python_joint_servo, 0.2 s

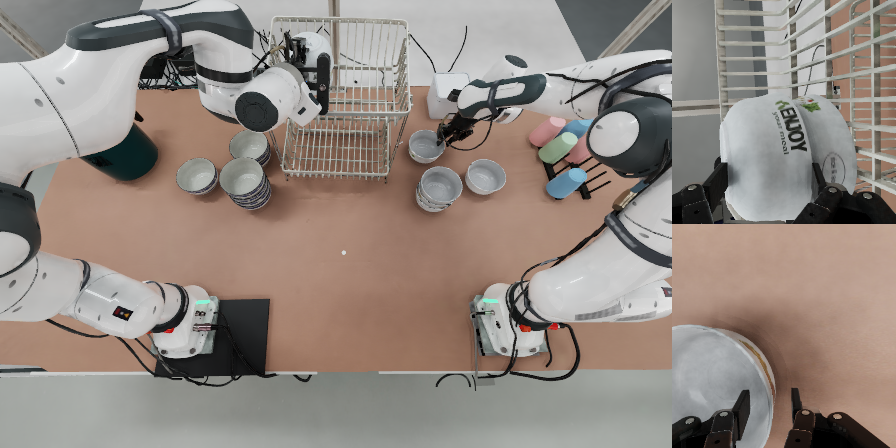R joints -2 31 10 -109 12 141 -4, 622 -407 62, -1 20 -98, 2 -98 -20, 39. L joints -22 2 -18 -115 86 154 -9, 593 104 432, 88 -15 -45, -45 7 -89, 73. Camera -55 18 936, 36 1 -93, -1 -100 -2
right.servo_j([-0.037, 0.547, 0.166, -1.906, 0.212, 2.455, -0.063])
right.gripper.move(0.039)
left.servo_j([-0.387, 0.038, -0.313, -2.011, 1.495, 2.681, -0.161])
left.gripper.move(0.073)

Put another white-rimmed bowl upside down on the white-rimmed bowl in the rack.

right.servo_j([-0.037, 0.546, 0.167, -1.909, 0.214, 2.459, -0.063])
right.gripper.move(0.040)
left.servo_j([-0.389, 0.034, -0.311, -2.017, 1.495, 2.678, -0.161])
left.gripper.move(0.034)
